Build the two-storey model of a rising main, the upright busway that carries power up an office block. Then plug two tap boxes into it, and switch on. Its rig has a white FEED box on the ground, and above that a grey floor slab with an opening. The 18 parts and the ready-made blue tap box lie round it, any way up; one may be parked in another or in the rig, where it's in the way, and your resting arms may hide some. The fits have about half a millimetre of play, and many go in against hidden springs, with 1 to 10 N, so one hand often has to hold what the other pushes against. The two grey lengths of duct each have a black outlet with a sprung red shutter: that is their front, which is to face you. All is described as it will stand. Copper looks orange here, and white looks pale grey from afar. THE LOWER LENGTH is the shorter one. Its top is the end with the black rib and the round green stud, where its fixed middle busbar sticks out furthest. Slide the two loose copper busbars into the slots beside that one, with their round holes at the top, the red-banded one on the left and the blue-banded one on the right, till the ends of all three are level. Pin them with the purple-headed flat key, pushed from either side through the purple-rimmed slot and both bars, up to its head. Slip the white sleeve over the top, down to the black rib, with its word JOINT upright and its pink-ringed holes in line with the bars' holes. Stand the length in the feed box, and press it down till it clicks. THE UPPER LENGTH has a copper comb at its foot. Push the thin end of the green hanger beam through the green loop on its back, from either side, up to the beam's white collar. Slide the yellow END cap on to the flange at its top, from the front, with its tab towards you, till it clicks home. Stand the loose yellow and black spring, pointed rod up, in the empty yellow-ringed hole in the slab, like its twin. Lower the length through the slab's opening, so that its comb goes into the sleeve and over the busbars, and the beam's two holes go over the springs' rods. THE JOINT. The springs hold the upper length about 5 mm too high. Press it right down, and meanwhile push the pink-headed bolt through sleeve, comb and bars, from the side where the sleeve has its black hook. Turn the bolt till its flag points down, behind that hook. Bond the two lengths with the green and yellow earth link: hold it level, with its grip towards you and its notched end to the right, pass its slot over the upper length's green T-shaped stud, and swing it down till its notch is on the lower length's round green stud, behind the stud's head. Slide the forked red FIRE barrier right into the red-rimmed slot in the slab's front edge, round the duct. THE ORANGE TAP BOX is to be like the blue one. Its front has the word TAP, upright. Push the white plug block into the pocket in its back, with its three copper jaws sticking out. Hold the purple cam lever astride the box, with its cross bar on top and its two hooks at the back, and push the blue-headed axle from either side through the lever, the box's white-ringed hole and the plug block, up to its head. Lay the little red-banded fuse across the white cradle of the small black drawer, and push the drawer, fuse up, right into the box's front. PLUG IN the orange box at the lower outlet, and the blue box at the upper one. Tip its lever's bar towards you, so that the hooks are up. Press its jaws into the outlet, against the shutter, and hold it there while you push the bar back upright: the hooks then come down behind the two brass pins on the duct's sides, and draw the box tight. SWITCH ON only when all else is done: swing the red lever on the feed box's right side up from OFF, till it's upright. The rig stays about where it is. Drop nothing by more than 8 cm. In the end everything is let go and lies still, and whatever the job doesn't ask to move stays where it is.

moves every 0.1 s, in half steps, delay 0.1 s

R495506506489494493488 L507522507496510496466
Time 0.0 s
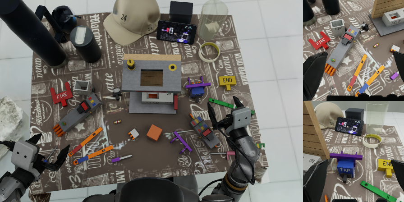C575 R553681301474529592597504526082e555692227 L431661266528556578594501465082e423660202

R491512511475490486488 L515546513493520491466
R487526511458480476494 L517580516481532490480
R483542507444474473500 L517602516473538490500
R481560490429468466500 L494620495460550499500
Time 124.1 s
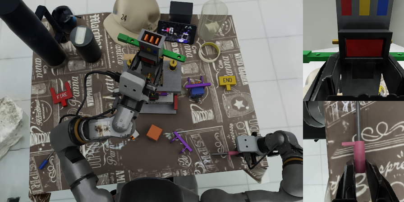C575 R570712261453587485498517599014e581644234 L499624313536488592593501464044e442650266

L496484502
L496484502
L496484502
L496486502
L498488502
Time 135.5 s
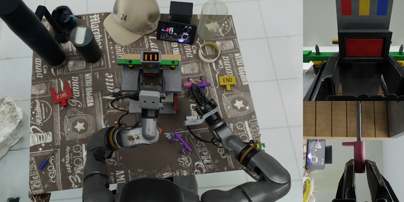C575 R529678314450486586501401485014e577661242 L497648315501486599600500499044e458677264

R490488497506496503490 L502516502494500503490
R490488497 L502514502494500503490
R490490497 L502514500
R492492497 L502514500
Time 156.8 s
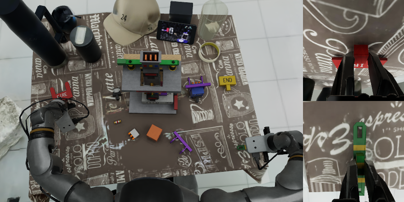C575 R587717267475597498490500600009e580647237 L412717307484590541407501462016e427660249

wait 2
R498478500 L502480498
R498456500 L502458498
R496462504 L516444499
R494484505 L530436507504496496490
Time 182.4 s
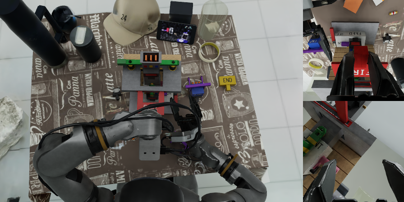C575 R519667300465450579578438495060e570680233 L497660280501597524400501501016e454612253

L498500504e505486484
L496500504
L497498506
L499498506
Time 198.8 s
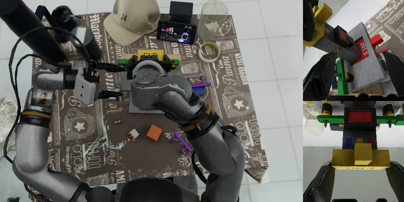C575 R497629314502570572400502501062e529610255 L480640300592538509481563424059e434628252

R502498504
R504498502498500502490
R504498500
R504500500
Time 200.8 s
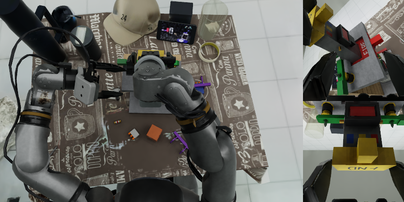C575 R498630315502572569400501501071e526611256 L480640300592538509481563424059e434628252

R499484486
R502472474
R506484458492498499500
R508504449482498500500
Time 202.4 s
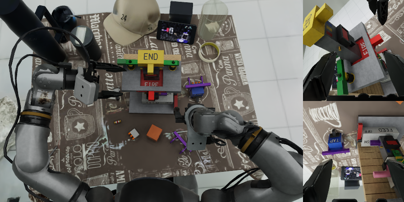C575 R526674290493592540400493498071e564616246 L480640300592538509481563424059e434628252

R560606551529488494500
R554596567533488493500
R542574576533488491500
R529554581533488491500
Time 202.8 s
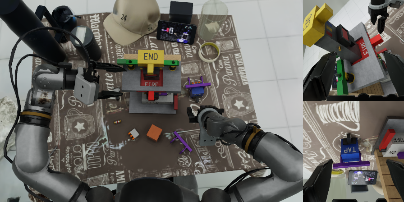C575 R538694298494586551400496494071e569625249 L480640300592538509481563424059e434628252

R509522557523490494500
R497502530514492497500
R489492511506494501500e506508499
R488496503504494502500e506508499
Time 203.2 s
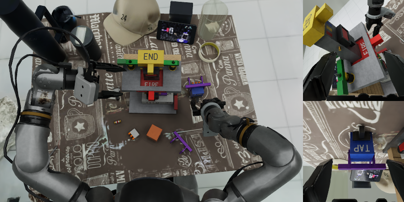C575 R542700306496580559400501491070e567629254 L480640300592538509481563424059e434628252

R484494503504494502500
R486492505504494502500
R486496501
R490496501
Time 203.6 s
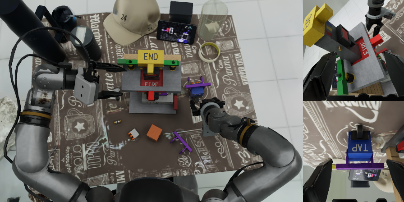C575 R541700307494580560401500490070e568630254 L480640300592538509481563424059e434628252

R494498499
hold
hold
hold
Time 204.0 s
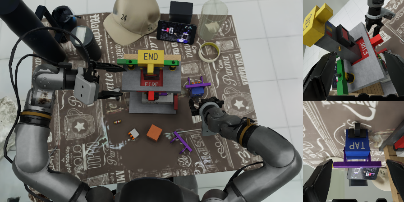C575 R540699307493579560401500489070e568630254 L480640300592538509481563424059e434628252

hold
R501522510500500500489
R500540522500500500489
R501548536504502498494
R502542542506502499500
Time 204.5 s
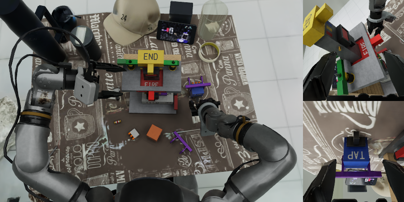C575 R539705308493581559401500488060e566633257 L480640300592538509481563424059e434628252

R503524532506502501500
R505518533506502501500
R503518530
R501522530
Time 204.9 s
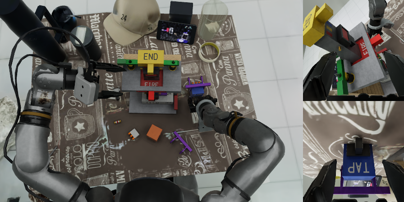C575 R539711312493580560401501488060e563637261 L480640300592538509481563424059e434628252

R504510524
R504508520
R505508516
R505510516
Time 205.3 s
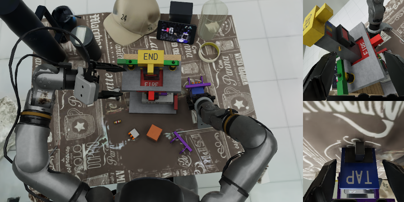C575 R539715315493580560401501487060e561641264 L480640300592538509481563424059e434628252

R505508516
R503508516
R505506514
R505506514
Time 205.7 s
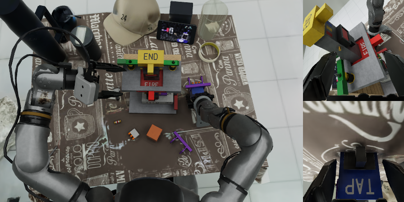C575 R539717317493579560401501487060e560643265 L480640300592538509481563424059e434628252

R505504508
R505500506
R506498505500504500460
R506496505500504500460
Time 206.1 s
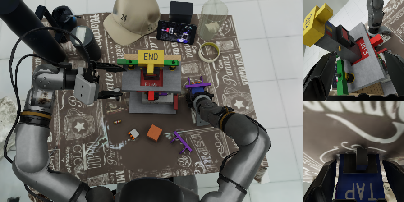C575 R539718318493579561401501487052e559644266 L480640300592538509481563424059e434628252

R504496502500504500460
R504498502500502500460
R502498502500502500460
R502498502
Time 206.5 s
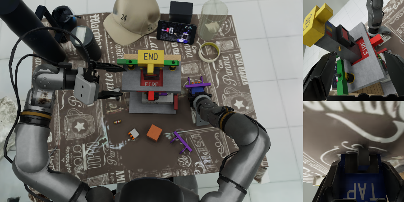C575 R539718318493579560401501488044e559644266 L480640300592538509481563424059e434628252

R504498502
hold
hold
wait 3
R500478502 L515514487495510508460
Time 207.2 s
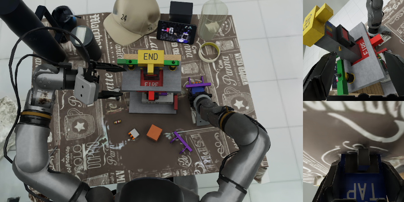C575 R539718318493580560401501488044e559644266 L480640300592538509481563424059e434628252

R498458502 L530530475489520513460
R491448489499484508490 L546548456486532521460
R484452475497470516490 L553558444486536523474
R468454447494448522490 L560566431488542525489
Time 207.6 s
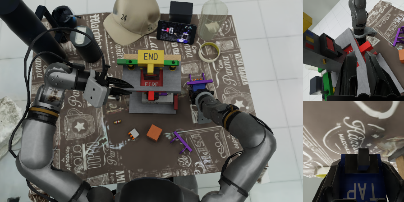C575 R539710319489579560401498485044e561639263 L486645295589545494466556424006e437627255

R452454424492434525490 L563572421490544525500
R443458399491424529490 L564572415494546524500
R434462382489418531490 L562570413498546520500e524506522
R431466374489416533490 L562566413505546516500e526510524
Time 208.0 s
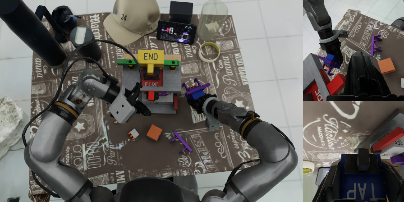C575 R532701306455576548415481451044e568632255 L498657281576556467439544434000e442626259

R429466371491414533490 L562560413509546513500
R431466372493416536490 L557548427513542507500
R433464372493416536490e515514485 L549542440514536503500
R439468374493416536490e508520501 L529524466510522499500
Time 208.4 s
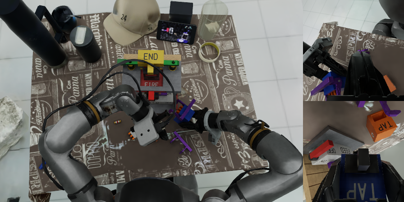C575 R521695284425565513454463420044e572632250 L510668266560563450420541456000e448627263

R440466380495414538490 L511508487506510499500
R451468411497424536490
R468478435495438530490
R483488466498462520490
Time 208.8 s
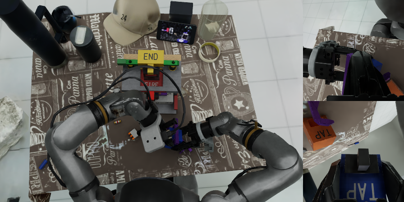C575 R512690266417548472503453412044e571635252 L512670264557564448418543463000e451628265

R492492481501478512490
R495494490501490506490
R497496492500494504490
R495496492
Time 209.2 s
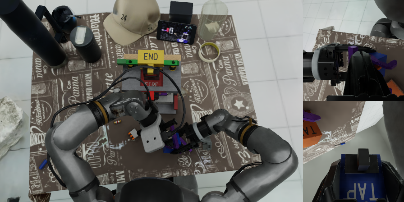C575 R511689263418543462516454413044e570637255 L512670263556564448417543463000e451628265

R495496492
R497498492
R497498494
R498498496
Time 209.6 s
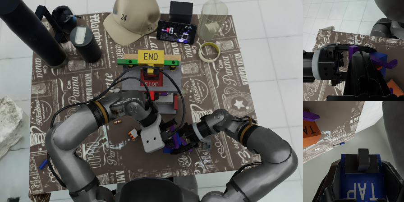C575 R511689263418542461517454413044e570637255 L512670263557564448418543463000e451628265

hold
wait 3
L506504503
L514508503500502498500
L520508504
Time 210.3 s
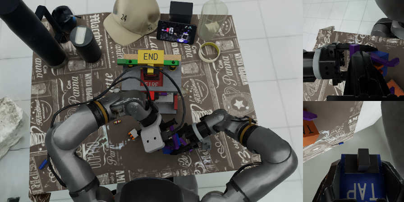C575 R511689263418542461518454413044e570637255 L512670264557564448418543463000e451628265

L522508502
L516504501
L512506501
L512508499
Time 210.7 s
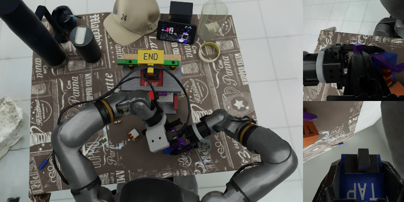C575 R511689263418542460518454413044e570637255 L516671264557564448418544464000e454629266

L512510499
L512512497
L510512497
L510512497
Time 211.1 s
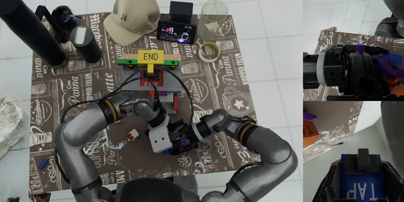C575 R511689263418542460518454413044e570637255 L518672264557564448418544464000e455629267

L506510497
L504506498
L502504498
hold
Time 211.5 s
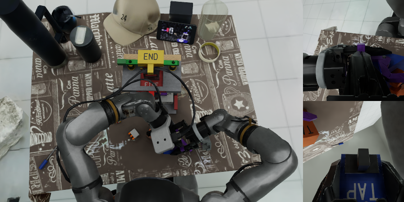C575 R511689262418542460518454413044e570637255 L519673263557564448418545464000e456630267

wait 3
R500500502 L492494505
L483484511
L477474516497496494500
L474466518497492488500
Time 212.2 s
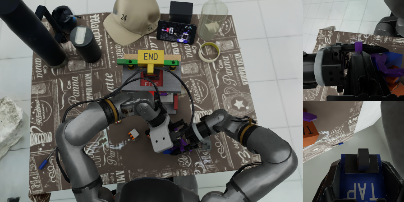C575 R511689262418542460519454413044e570637255 L517672264556564448417543464000e455630267

L470460523496480472500
L466458527498470458500
R502480504500510496490 L453452534495456439500
R505458508501520492490 L443450537494448427500
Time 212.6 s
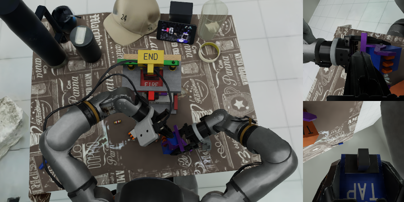C575 R511689262418542460519454413044e570637255 L512666269572553455431555453000e446631264

R505432512499532486490 L438448539495442419500e409564438
R503426514496538482490 L441446537497442419500e429564440
R498418520494546477490 L445440537501442418500
R494416524492550473490 L447434536503444418500
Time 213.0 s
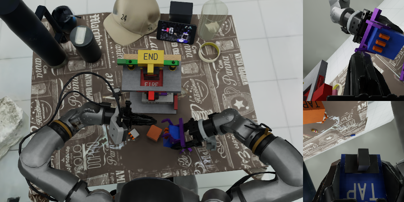C575 R511675267416550480497458409044e573628245 L500659280600505495493572431000e429643253

R487410533495558469490 L445440531503446422500
R485408539495566465490 L445446529503446424500
R482412545495570465490 L450452526502446426500
R482418549497570468490 L454454524502446426500
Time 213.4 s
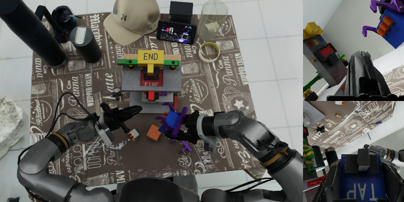C575 R508657275425565511457465416044e571620238 L490651287585459533552559438000e425651248

R479430554499574468490 L464462517502452434500
R479438562501580470490 L473468512501456440500e510560503
R480464569501584470490 L484478503503472464500e506542499
R481482575504586472490e402460520 L492480497505488484500
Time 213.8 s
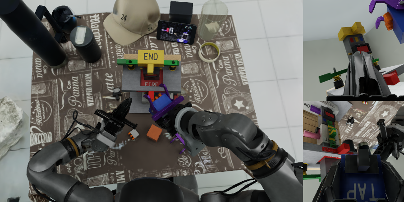C575 R502645283453579540421483441044e557607239 L484647292549433555586530459000e426660248

R490514569508576479490e427486532 L499484494506498499500
R491532555509562485490 L503494494
R497524536509538489490 L503496494
R504514524505524494490 L503496494
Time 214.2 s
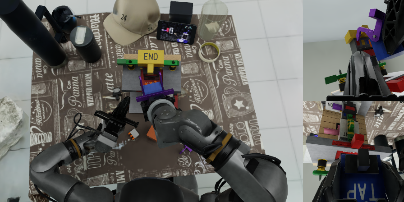C575 R498649293484582555403498475044e542602242 L483645292545430556589527463000e426662248

R512500519504514498490e503508514 L501496494
R511500515502510500490e507508513 L500498496
R507496511502506500490
R509494511
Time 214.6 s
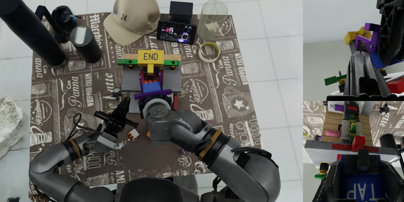C575 R498651294489582556402499481044e540602244 L483645291545430556589527463000e426662247

R509496511
R509496511
R507496509
R507498509
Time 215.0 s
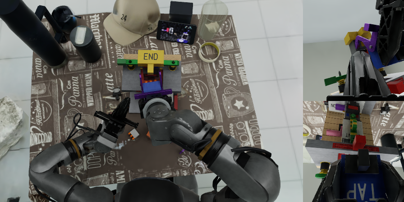C575 R498650294489582557402499482044e540602244 L483645291545430555589527463000e426662247

R505498506
R504500502
hold
hold
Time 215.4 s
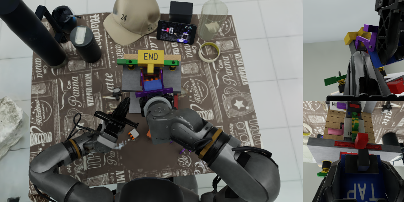C575 R499650295490581557401500483044e541602244 L483645291545430555589527462000e426662247

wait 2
R502504504506502499490
R501508506510502499490
R501508506510502499490
R499504508
R501502512e510512519
